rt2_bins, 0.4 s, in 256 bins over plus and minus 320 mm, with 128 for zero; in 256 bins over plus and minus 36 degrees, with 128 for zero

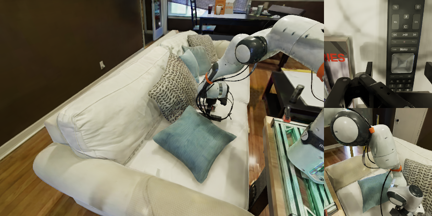R 413 -472 45, 2 -1 -100, -2 100 -1, 76. Camera 351 552 844, 31 -73 -60, -92 -38 -1

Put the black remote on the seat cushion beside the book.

0 126 128 162 128 129 129 30
